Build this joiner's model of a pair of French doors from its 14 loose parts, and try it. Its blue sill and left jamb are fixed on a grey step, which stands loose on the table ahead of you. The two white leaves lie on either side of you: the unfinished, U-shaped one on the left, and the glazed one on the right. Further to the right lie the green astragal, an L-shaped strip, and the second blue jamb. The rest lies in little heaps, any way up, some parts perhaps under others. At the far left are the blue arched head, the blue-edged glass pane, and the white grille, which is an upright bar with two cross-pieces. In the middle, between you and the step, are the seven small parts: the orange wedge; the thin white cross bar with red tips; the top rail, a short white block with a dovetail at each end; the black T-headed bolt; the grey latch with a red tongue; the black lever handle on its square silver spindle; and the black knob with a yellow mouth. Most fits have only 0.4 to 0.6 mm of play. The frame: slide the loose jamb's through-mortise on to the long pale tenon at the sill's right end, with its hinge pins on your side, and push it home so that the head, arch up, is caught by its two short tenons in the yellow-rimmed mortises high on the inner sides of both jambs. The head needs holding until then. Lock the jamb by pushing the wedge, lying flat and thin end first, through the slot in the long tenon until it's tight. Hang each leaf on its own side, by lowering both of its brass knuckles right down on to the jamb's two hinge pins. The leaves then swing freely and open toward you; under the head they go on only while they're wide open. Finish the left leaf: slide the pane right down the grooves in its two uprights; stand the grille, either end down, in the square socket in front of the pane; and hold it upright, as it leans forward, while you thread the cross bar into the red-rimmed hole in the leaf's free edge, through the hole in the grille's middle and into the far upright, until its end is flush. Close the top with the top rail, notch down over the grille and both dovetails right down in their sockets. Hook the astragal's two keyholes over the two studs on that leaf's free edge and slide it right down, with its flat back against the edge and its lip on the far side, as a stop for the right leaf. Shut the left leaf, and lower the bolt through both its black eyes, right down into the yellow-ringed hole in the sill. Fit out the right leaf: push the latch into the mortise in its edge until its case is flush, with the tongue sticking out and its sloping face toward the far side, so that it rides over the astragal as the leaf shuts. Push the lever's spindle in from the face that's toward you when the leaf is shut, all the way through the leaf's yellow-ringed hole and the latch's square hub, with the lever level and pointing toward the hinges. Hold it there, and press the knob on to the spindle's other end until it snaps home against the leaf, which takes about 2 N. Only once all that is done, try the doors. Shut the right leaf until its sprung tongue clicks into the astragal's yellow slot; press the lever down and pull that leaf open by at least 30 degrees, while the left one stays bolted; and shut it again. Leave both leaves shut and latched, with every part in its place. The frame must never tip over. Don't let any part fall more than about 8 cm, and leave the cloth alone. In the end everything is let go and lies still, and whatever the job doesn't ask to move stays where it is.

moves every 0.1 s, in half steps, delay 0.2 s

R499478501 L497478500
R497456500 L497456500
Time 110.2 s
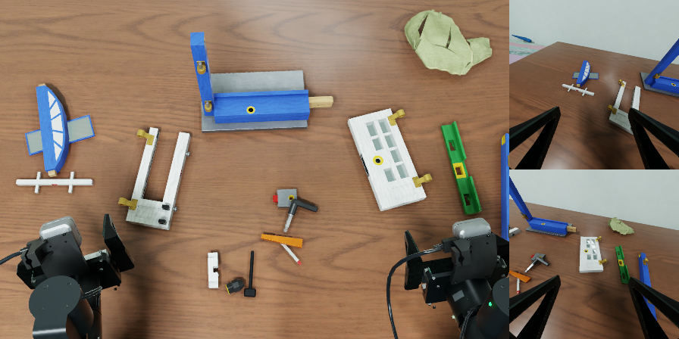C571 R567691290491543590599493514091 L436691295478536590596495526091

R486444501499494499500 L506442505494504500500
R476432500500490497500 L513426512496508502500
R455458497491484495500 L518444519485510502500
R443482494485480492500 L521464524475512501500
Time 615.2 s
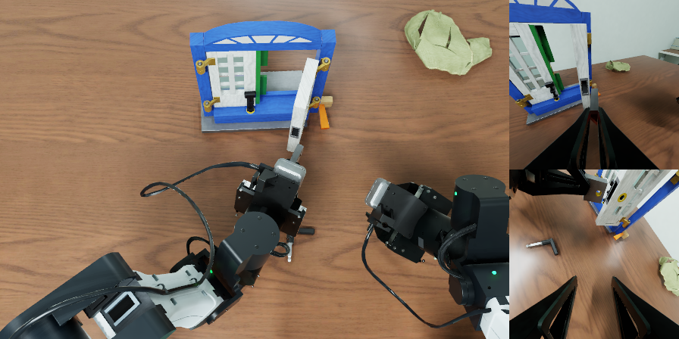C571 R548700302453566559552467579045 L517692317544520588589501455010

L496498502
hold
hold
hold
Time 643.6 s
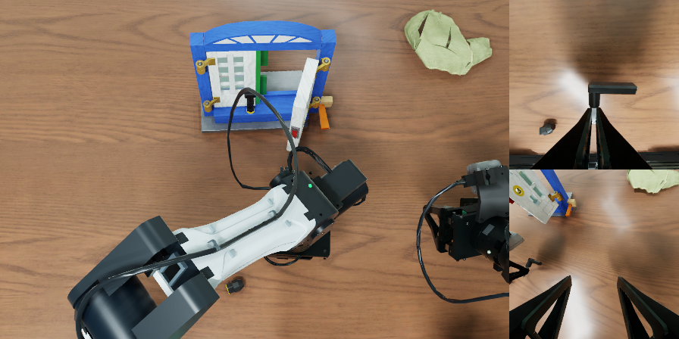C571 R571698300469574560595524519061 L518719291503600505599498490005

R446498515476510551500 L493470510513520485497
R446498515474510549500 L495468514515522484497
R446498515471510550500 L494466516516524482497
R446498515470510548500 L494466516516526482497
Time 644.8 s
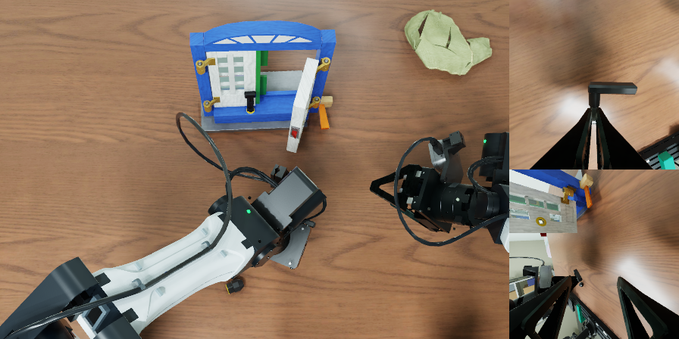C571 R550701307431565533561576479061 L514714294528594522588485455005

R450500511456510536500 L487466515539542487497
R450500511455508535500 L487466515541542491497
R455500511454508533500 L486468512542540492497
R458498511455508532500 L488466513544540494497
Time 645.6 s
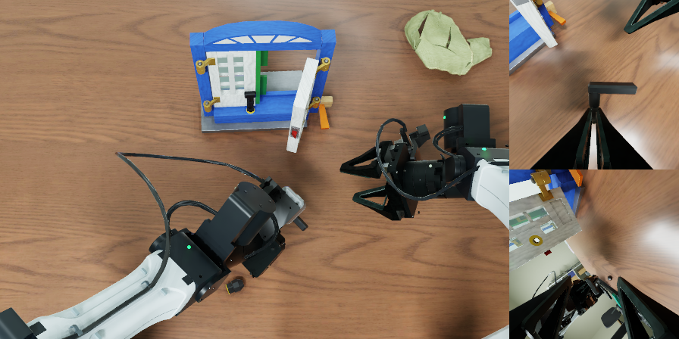C571 R537703313417553516536574444061 L511708297550576541564500423005

R475500501467504519500 L505506537541532508497
R476500500472504516500 L508512539540530509497
R481500497481502512500 L511506542539528508497
R488500495485500511500 L512504540537526509497
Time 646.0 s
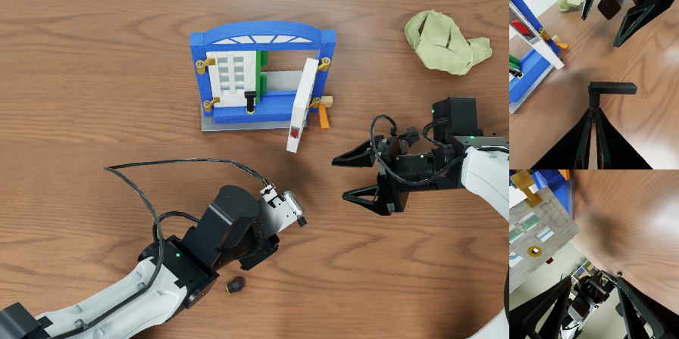C571 R534703315413548511528567432061 L512708302557566549552517416005

R493500496490500508500 L510504536534524510497
R493500496493500507500 L510502533533520508497
R494500495495500506500 L513494536533518505497
R494500495495500506500 L516488536530516506497
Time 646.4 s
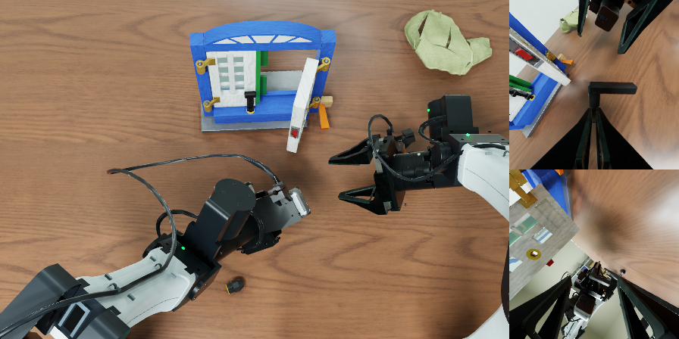C571 R533703315412546510526565428061 L515709310563555555541537416005

R494502495494500503500 L513484533526512504497
R497504494 L513486533527512503497
R497504494 L514484535528512501497
R498504496 L510490528521510503497
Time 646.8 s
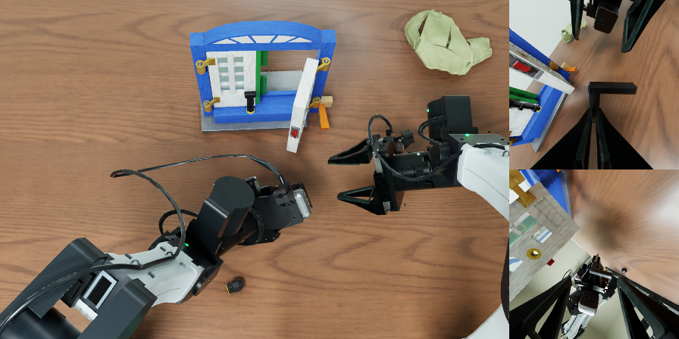C571 R533703315411545509525564427061 L516710313565551557535547419005

R500502497 L508490524520508505497
R500502497 L510486525521508503497
R500504497 L508490526521508503497
R500502497 L509490529520506505497
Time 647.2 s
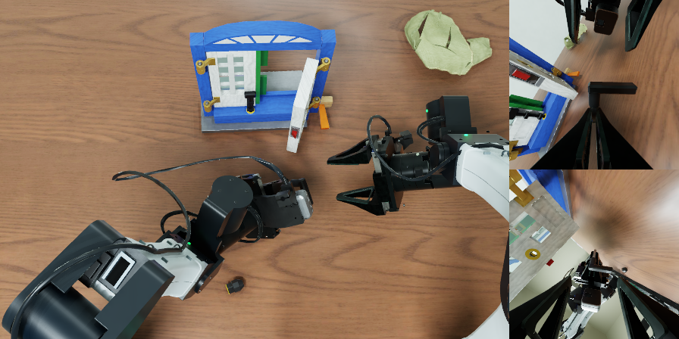C571 R532703314411545509525563427061 L517712315566546559531555422005

R500502497 L509488529519506503497
R500502497 L511480526516506501497
R500502497 L510474525513504498497
R500502497 L511472524511502497497
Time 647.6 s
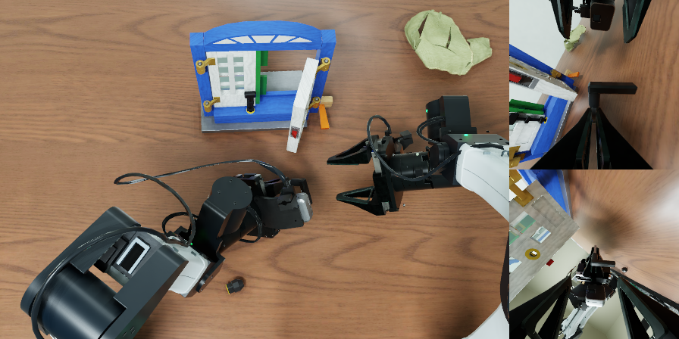C571 R532703314411545509525563427061 L517714316566545560527560425005

R500502497 L511470524511502497497
R500504497 L511472524510502495497
R500502497 L510472522510502495497
R501502499 L508478515507500495497
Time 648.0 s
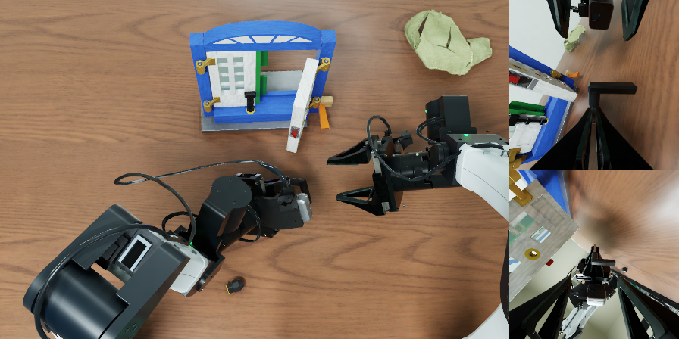C571 R532703314411545509525563426061 L517714317567544560526562426005

L505488507
L504492504
L503494503
L501496501
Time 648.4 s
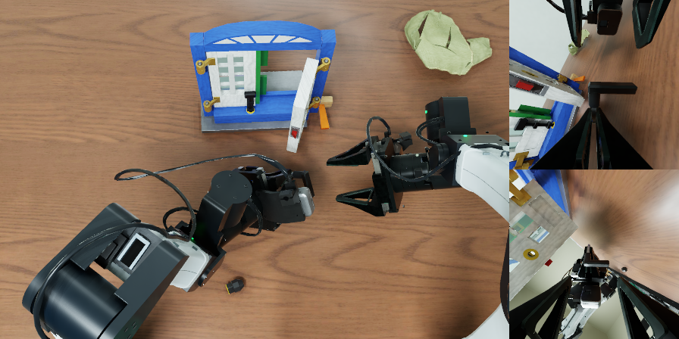C571 R532703314411545508525563426061 L518711319568541561526564428005

hold
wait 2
R496502496
R490504493
R491502495
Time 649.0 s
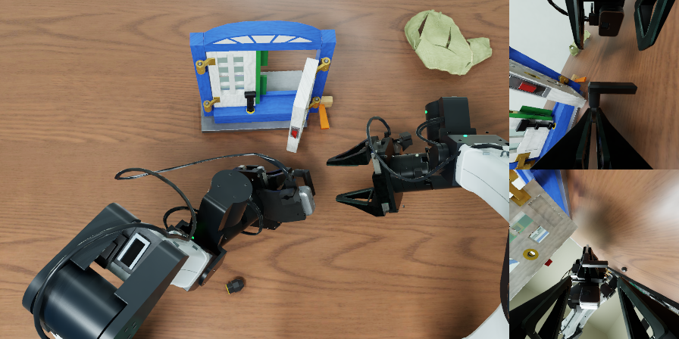C571 R532703314411545508525563426061 L519711319568541561527564428005

R489500501
R489498506
R486500506
R487504502
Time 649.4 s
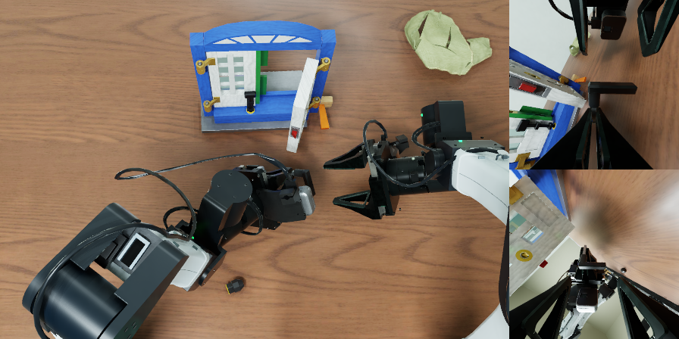C571 R531704313411544508525563427061 L519711319568541561527564428005

R486504501
R490504499494502497500
R496502499494502497500
hold
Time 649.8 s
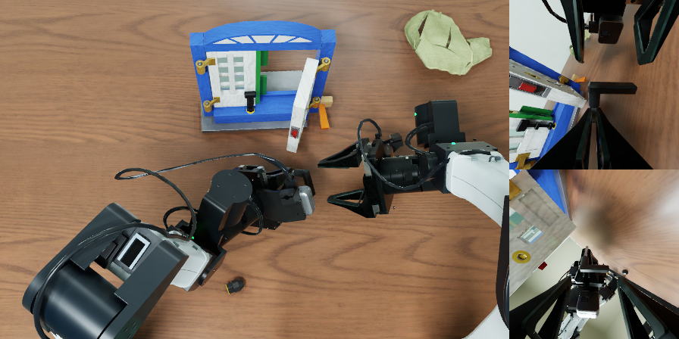C571 R529705314411544508525564427061 L519711319568541561527564428005

hold
hold
R496506502
R492512500496502499500
R487514499
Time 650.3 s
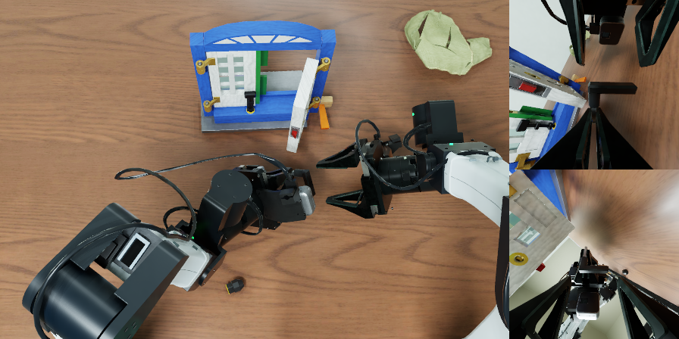C571 R528705314411545508525563426061 L519711319568541561527564428005

R483516498
R483516498
R482514499496502499500
R490510499
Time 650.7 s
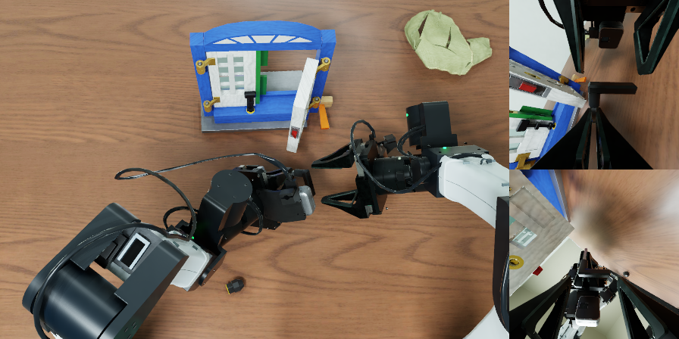C571 R526706314411545509525563427061 L519711319568541561527564428005

R489508501
R487506502499502499500
R487506502
R489510498
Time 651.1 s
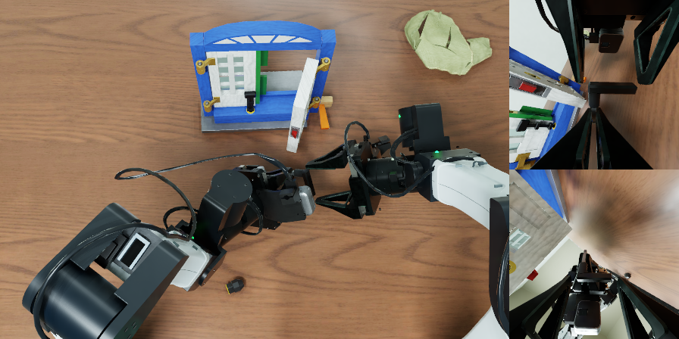C571 R524707315411545509525563426061 L519711319568541561527564428005

R494508500
R497506500
R500506500
R500506500
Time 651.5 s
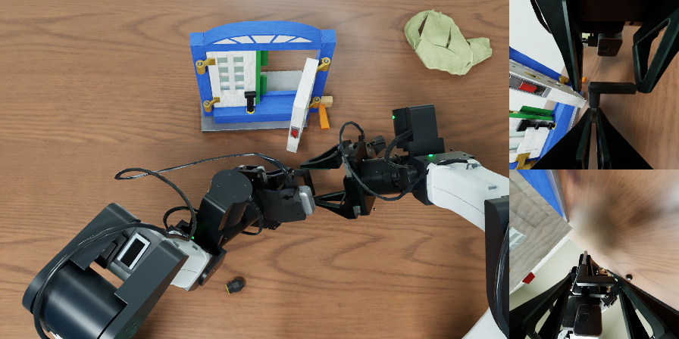C571 R522707315411545509525563426061 L519711319568541561527564428005

R500506500
R500506500
R500504500
hold
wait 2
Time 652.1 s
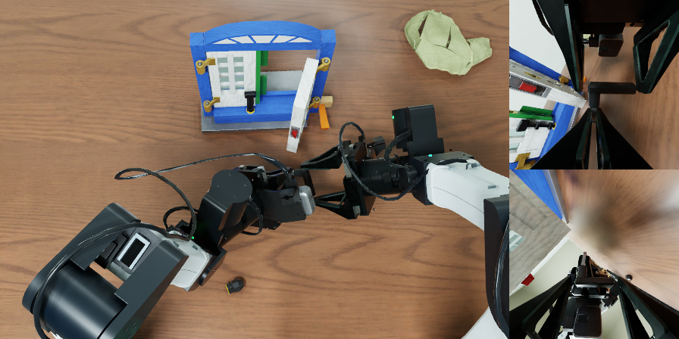C571 R522708315412546509524562426061 L519711319568541561527564428005

R499502499500500500460
R499500499500500500460
R499500499500500500460
R499500499500500500460
R499500499500498500460
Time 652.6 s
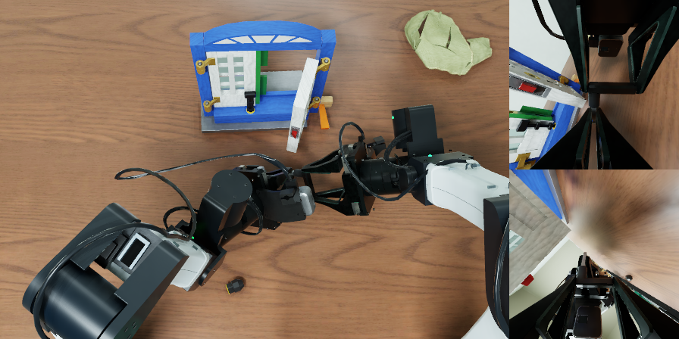C571 R522708315412546509524563426047 L519711319568541561527564428005

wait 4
L500500500500500500516
L500500500500500500516
L500500500500500500512
R503494508
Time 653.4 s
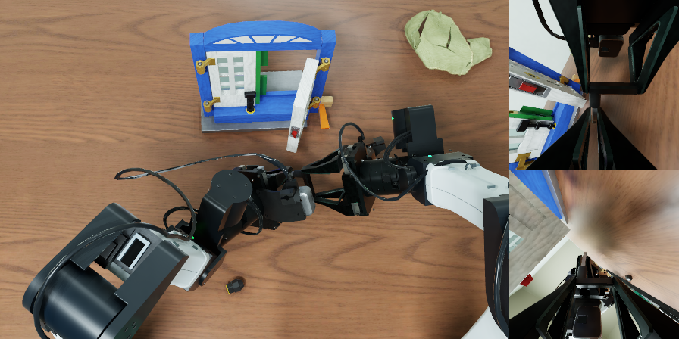C571 R522708314412546509525562425047 L519711319568541561527564428014

R502494507
R502494507
R502494507 L488494486
R502494507 L476488476
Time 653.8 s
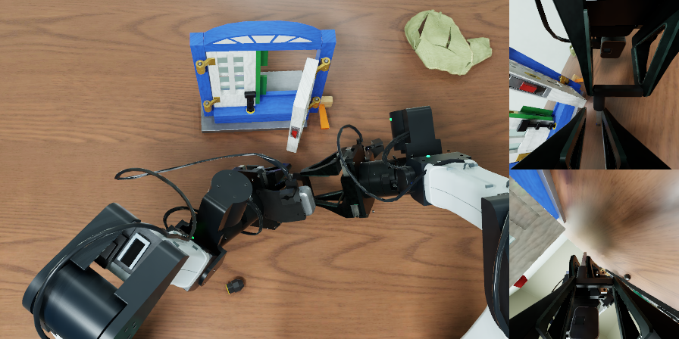C571 R522709314412546508526562426047 L519711319568541561527564428020

R500494506 L475488474
R500494506 L476490479
R500496506 L475496480
R499496504 L473498479
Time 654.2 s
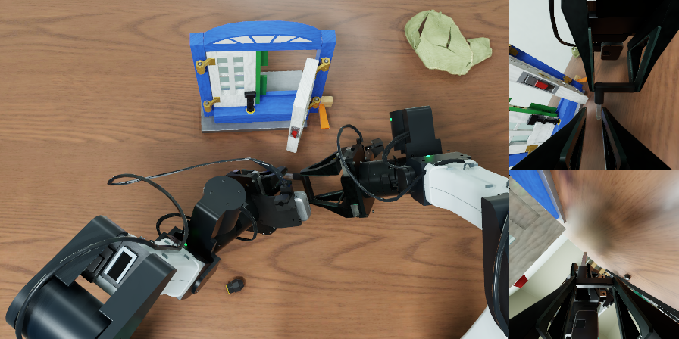C571 R522709314412546508526562426047 L516708317568539562527565429020

L478496483
L482502487
L484504488
L484506485
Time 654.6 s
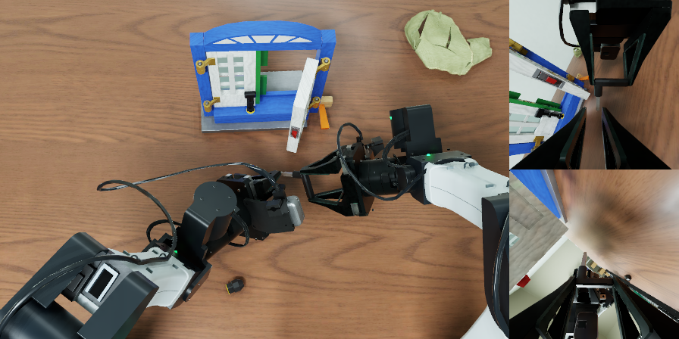C571 R522708314412546508526562426047 L514706314568539562528565429020

L482504484
L482502484
L484506488
L490508491
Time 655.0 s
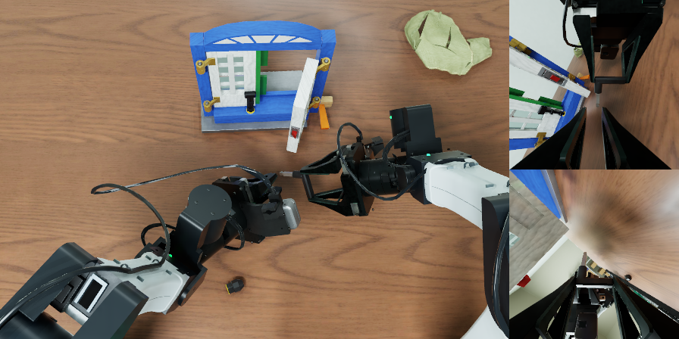C571 R522708314412546508526562426047 L512705313568539562528565429020

L493512493496502504500
L493512493496502504500
L494510495
L494508495
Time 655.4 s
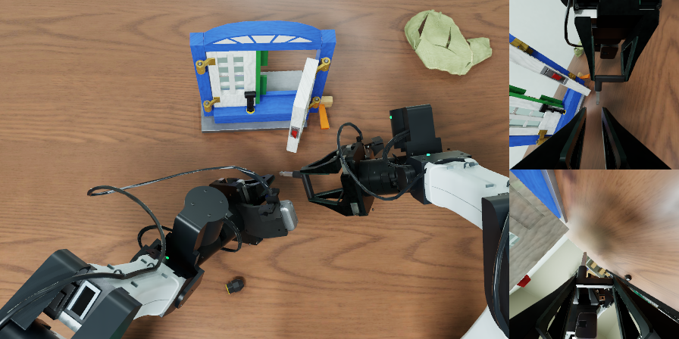C571 R522708314412546508526562426047 L511704312568539562528564429020

L494508495
L496506496
L499504499
hold
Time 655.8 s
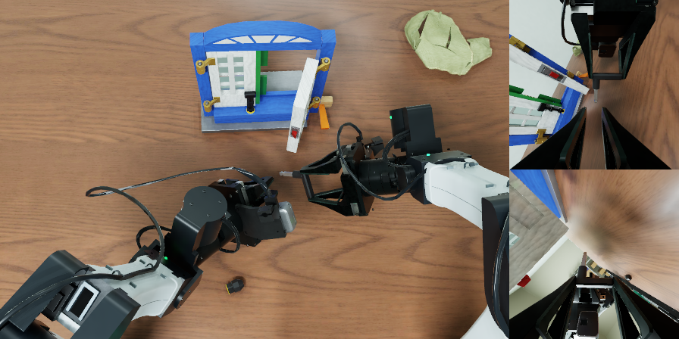C571 R522708314411546508526562426047 L511705312568540561527564428020

hold
R513496498508500500490 L508488497493500502519
R524492495517500502490 L518476495487500502519
R529488494526496502490 L521464492482498502509
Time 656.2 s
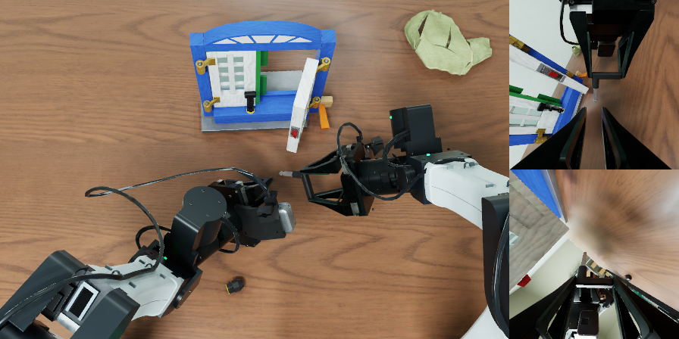C571 R522708314411546508526563426047 L510706311567543560526563427025

R531486487530492500490 L519456493479496502500
R526490480531488498490 L513466485472492507500
R523494478532486497490 L510472482469490510500
R524498476532486497490 L512472484471488511500
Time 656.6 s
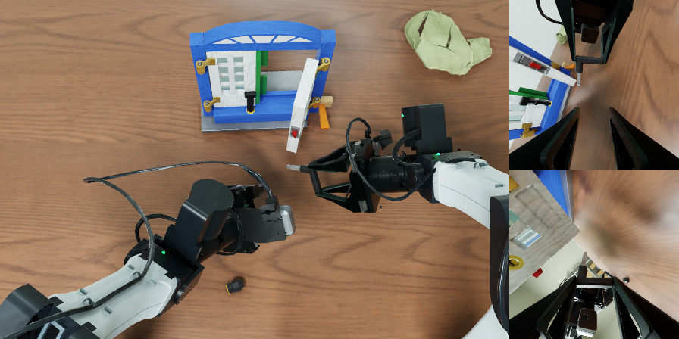C571 R525707316411544512526571434047 L508708306562559552521551417038

R526500475532488497490 L511474485472486513500
R526500475532488497490 L509486487472484516500
R524500476532486497490 L508498488473484521500
R524500476534486496490 L508500488474484523500
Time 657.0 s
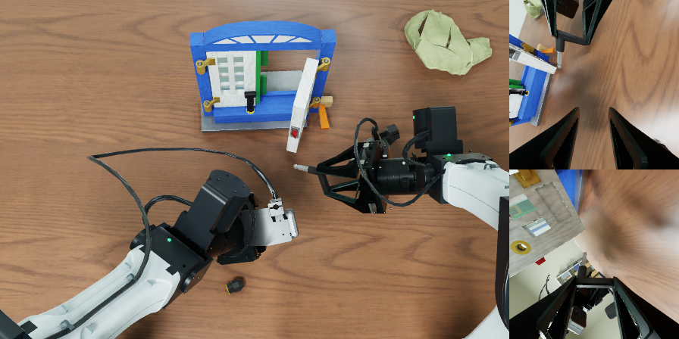C571 R528706315411543514530580448047 L506709299552577537519532407038

R526502477534486496490 L506502487476484524500
R524506476532486497490 L506498487479484524500
R524508473532486497490 L507496490480484525500
R523514472530486497490 L507498490483484525500
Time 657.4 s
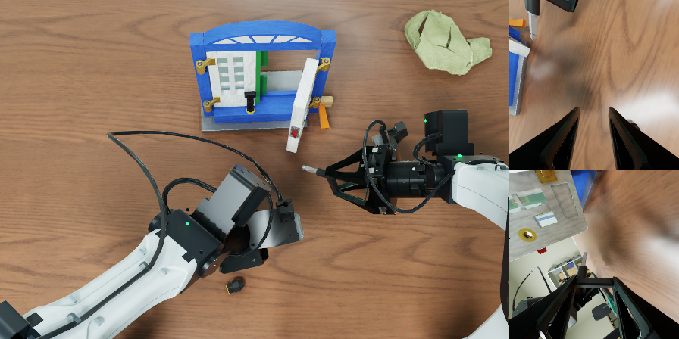C571 R532706314411542515534586462047 L504711293537590523520517403038

R525520469527486497490 L507498490486486525500
R525520469530486497490 L507500490488488525500
R526520472532486497490 L508500494490488526500
R523512480538486497490 L508502494493488526500
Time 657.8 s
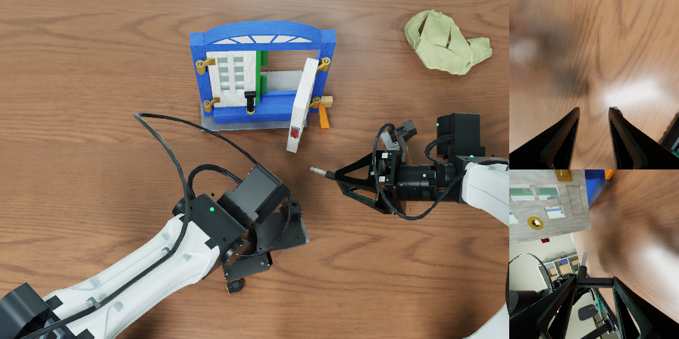C571 R536707313410541516538590479047 L502712288522597511523505403038

R521506489542484495490 L508502494494490524500
R515500498544484494490 L508502494495490523500
R512496511546484493490 L507502495494490524500
R509494514546484493490 L502502491496492526500
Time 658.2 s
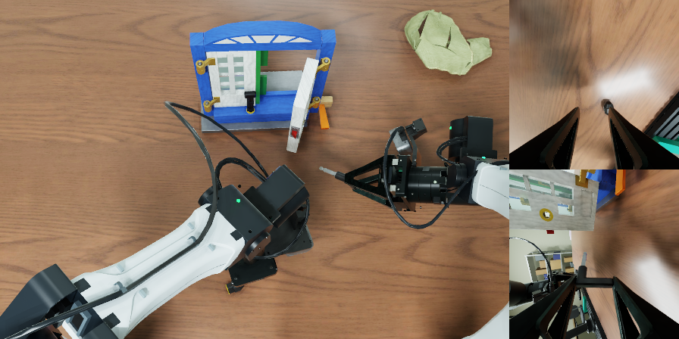C571 R540707314410540519541591501047 L501713284508600502527500404038

R508492515546486493490 L498504490497492527500
R506492514546486493490 L495504487497492527500
R508494512544486494490 L495504487497492527500
R508494512542486492490 L497504489499492528500
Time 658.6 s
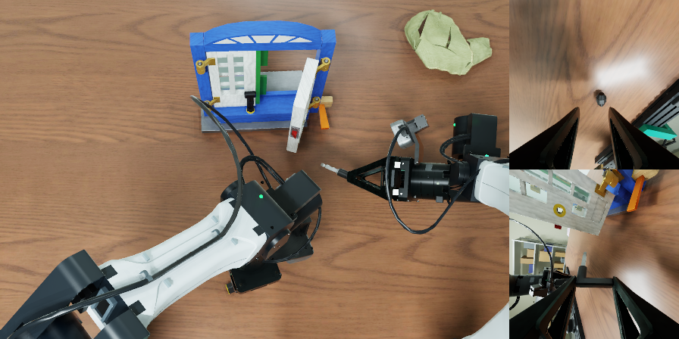C571 R541706316410538521543587525047 L498713280494600494530497405038

R508494515545486492490 L497504489499492528500
R508494515545486492490 L500504494503494524500
R508496512543486491490 L506504500504496520500
R508496512543488491490 L510502507506498514500
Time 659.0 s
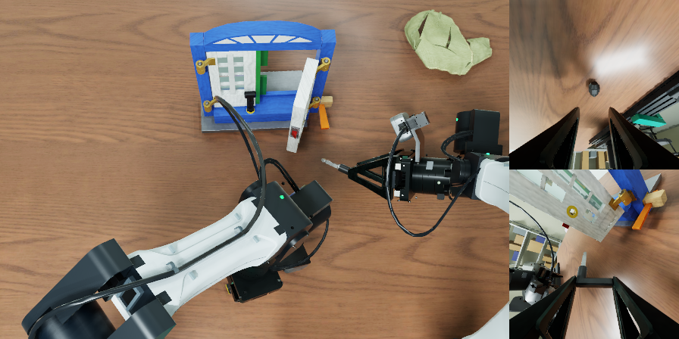C571 R541705318410537523544577547047 L495714275479597487534495406038

R508496512543488491490 L512502511506500508500
R509496511541488491490 L512502511507502507500
R509496511541488491490 L512502511507502504500
R509496514542488492490 L512502511507502504500
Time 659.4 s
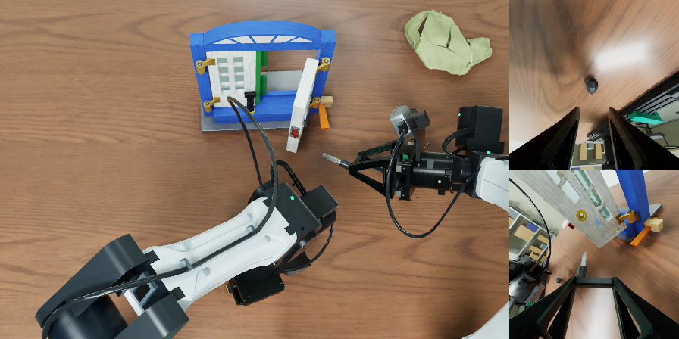C571 R541704320410536525543562565047 L494714274475596486536496407038

R508496512542488492490 L510504509507502504500
R508496512541488491490 L508502510504502504500
R508496512541488491490 L505502507
R501492514541486491490 L502500504
